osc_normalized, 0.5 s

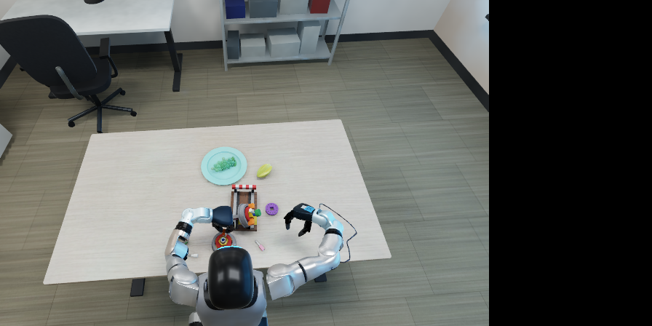R 224 -252 146, -66 50 -56, 61 79 -2, 40, tips -56 57 113, -53 105 120, -62 49 36. L 266 35 103, -7 2 -100, -22 -98 0, 10, tips 0 73 121, 0 91 127, 42 42 54. Camera -154 -32 1215, 56 -3 -83, -7 -100 -1

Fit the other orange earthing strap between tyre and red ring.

[-0.002, 0.004, 0.000, -0.003, 0.000, 0.001, 0.07, 0.000, 0.000, 0.000, 0.000, 0.000, 0.000, 0.000, 0.000, 0.000, 0.001, 0.000, -0.089, 0.007, -0.078, -0.023, 1.00, 0.000, 0.000, 0.000, 0.000, 0.000, 0.000, 0.000, 0.000, 0.000]
